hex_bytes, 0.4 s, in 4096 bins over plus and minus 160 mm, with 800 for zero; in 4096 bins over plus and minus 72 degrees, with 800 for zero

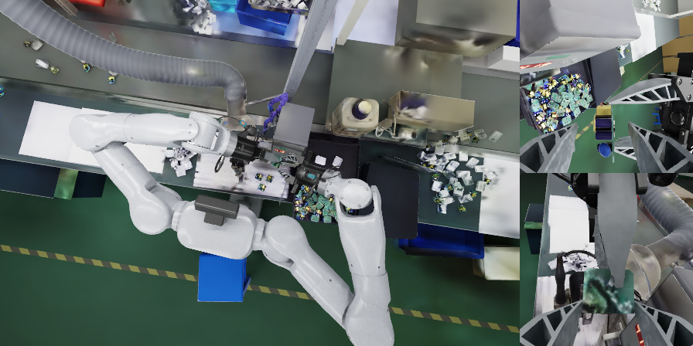R 70 680 99, -76 49 43, 40 -17 90, 37. L 43 677 106, 81 55 -20, 49 -83 -26, 39. Camera 1142, 0 100 10, 100 0 0

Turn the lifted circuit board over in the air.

800800800800800800BAC8038038457FC8067FDFAC
